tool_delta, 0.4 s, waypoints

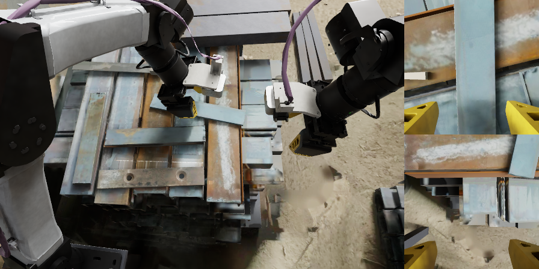R 146 454 213, -41 91 -1, 1 2 100, 61. L -42 519 321, 38 92 -12, -25 -2 -97, 58. Camera 554, -5 91 41, 100 5 0

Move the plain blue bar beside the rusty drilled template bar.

R500500500500500500501 L494499518500501501500
